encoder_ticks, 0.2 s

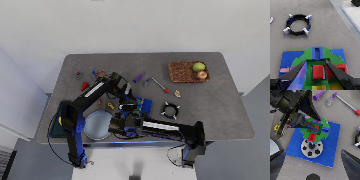R joints 78 96 97 -78 47 73, 196 -2 254, 72 0 -70, 0 -100 1, 84. L joints -28 111 93 -54 47 71, 312 -9 162, -20 -75 -64, -96 28 -3, 28. Camera -121 -34 986, 53 2 -85, -1 -100 -3
2941,3141,3148,1161,2581,2874,84,1731,3311,3103,1436,2585,2861,28

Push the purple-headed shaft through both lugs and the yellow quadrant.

2941,3141,3148,1161,2581,2874,85,1731,3313,3098,1424,2555,2856,28
